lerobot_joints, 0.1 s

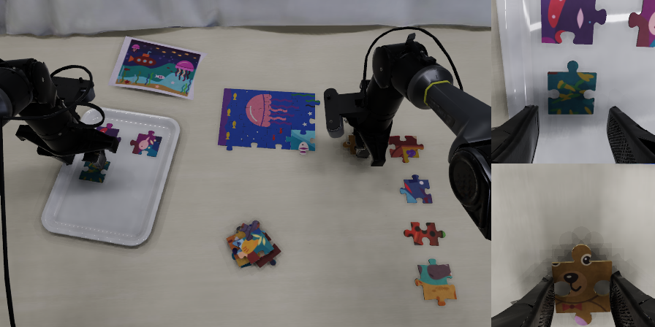R joints -8 131 -97 1 60 -79, 438 -210 25, 1 2 -100, 100 1 1, 39. L joints -2 116 -76 -7 54 14, 382 283 56, 3 -7 -100, -17 -98 6, 53. Camera 4 -1 754, 47 0 -88, 1 -100 0
{"right_j1.pos": -8.5, "right_j2.pos": 130.9, "right_j3.pos": -97.3, "right_j4.pos": 1.0, "right_j5.pos": 59.9, "right_j6.pos": -78.8, "right_grip.pos": 39, "left_j1.pos": -1.9, "left_j2.pos": 116.0, "left_j3.pos": -75.7, "left_j4.pos": -7.2, "left_j5.pos": 54.2, "left_j6.pos": 13.7, "left_grip.pos": 53}

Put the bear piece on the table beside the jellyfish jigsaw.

{"right_j1.pos": -8.5, "right_j2.pos": 131.5, "right_j3.pos": -95.6, "right_j4.pos": 0.7, "right_j5.pos": 57.8, "right_j6.pos": -78.8, "right_grip.pos": 33, "left_j1.pos": -1.9, "left_j2.pos": 116.0, "left_j3.pos": -75.7, "left_j4.pos": -7.2, "left_j5.pos": 54.2, "left_j6.pos": 13.7, "left_grip.pos": 53}
